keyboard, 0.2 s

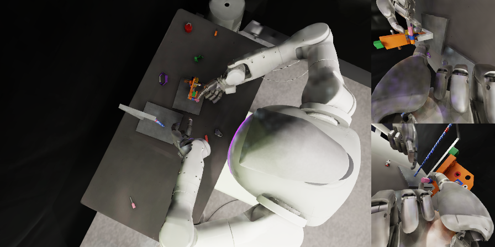R 61 970 211, -70 -17 -70, 5 -98 19, 28, tips -52 -68 199, -49 -102 198, -29 -70 100, -9 -76 95, 8 -85 85. L -4 992 96, 30 68 67, -77 58 -25, 58, tips -53 63 197, -51 132 197, -23 78 97, -4 79 90, 17 85 83. Camera 1089, 0 100 9, 100 0 0

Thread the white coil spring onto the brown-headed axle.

R> z2 L> a7 f5 s26 k3 e9 j9 z3
